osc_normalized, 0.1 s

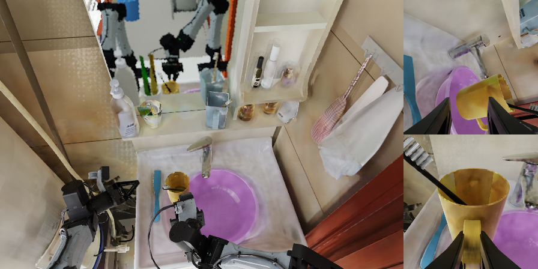R 306 20 173, 94 16 -31, 17 -99 0, 16. L 383 177 192, 57 -79 -23, -32 -47 82, 38. Camera -26 2 958, 61 -8 -79, -13 -99 0

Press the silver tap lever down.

[0.113, 0.033, -0.057, -0.008, -0.007, -0.007, 1.00, 0.000, 0.000, 0.000, 0.000, 0.000, 0.000, 0.25]
